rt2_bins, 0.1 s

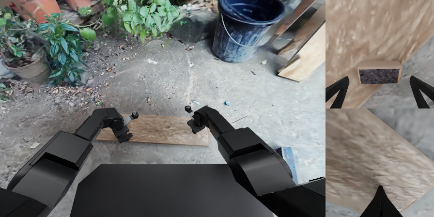R 517 -152 32, -1 1 -100, 53 -85 -2, 0. L 489 233 61, -1 -2 -100, -83 -55 2, 99. Base. Camera 218 27 774, 50 0 -87, 0 -100 0

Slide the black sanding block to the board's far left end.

0 128 128 128 128 128 128 255 128 128 128 128 128 128 2 128 128 128
